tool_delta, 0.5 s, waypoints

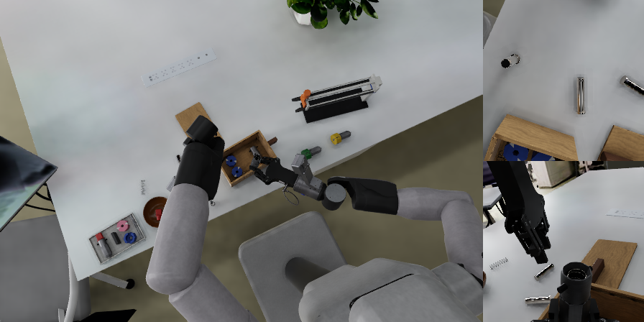R 46 964 203, -89 18 41, 45 23 86, 25. L -90 969 225, 3 100 5, -81 -1 59, 29. Camera 1120, 0 98 22, 100 0 0

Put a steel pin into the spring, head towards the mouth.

R500500500500500500487 L526531539501506505499
